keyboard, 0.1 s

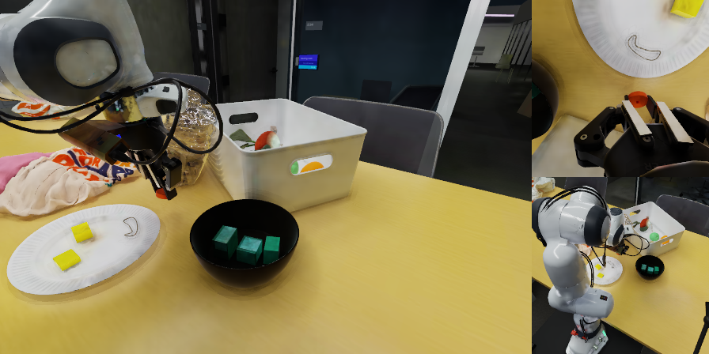R -203 273 458, 6 98 18, -82 -5 57, 35. Camera 332, 0 47 88, 100 -1 0

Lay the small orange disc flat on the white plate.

> a6 s8 k2 e6 j1 x35
